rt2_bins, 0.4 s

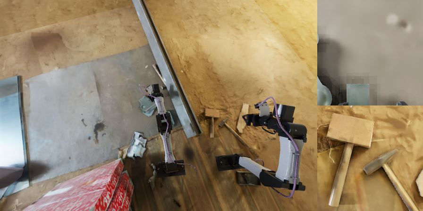R 271 -274 418, 45 0 -89, 0 -100 0, 90. L 618 319 47, 42 27 -87, 58 -81 3, 26. Camera 147 304 1204, 30 -3 -95, -10 -100 0

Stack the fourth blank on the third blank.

0 128 128 128 128 128 128 0 131 131 121 127 128 129 183
